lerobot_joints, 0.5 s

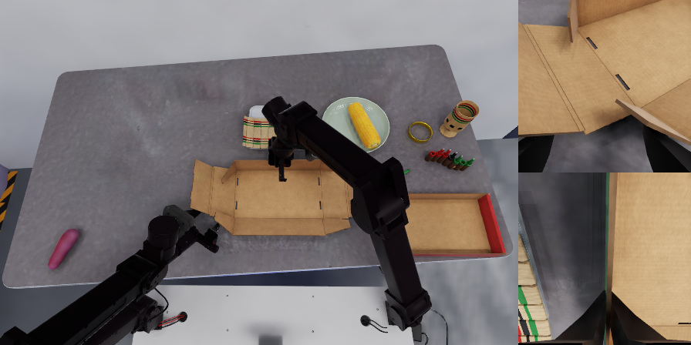R joints 32 132 113 -61 -11 125, 396 -16 57, 2 27 -96, -100 4 -1, 2. L joints -26 57 10 12 7 3, 240 163 51, 64 -47 -60, -56 -83 6, 65. Camera 0 -14 878, 41 4 -91, -2 -100 -5
{"right_j1.pos": 32.3, "right_j2.pos": 132.1, "right_j3.pos": 113.3, "right_j4.pos": -61.2, "right_j5.pos": -11.4, "right_j6.pos": 124.9, "right_grip.pos": 3, "left_j1.pos": -26.4, "left_j2.pos": 57.4, "left_j3.pos": 9.7, "left_j4.pos": 11.7, "left_j5.pos": 7.0, "left_j6.pos": 2.8, "left_grip.pos": 74}

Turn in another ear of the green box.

{"right_j1.pos": 32.3, "right_j2.pos": 132.1, "right_j3.pos": 113.3, "right_j4.pos": -61.2, "right_j5.pos": -11.4, "right_j6.pos": 124.9, "right_grip.pos": 0, "left_j1.pos": -34.3, "left_j2.pos": 58.7, "left_j3.pos": 14.7, "left_j4.pos": 6.6, "left_j5.pos": -3.5, "left_j6.pos": -2.0, "left_grip.pos": 68}
